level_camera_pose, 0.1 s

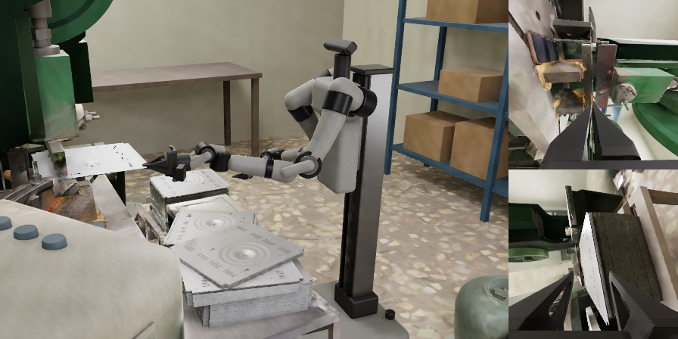R -105 860 2340, -93 31 18, 30 95 -6, 55. L -333 536 1504, -94 -4 -35, 4 -100 0, 2. Camera 695, 0 34 94, 100 0 0
R474715835407531518530595494055 L417634626406496465504400500002

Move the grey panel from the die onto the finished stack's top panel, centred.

R469710829404527509526596498085 L422633630406495465505400501000
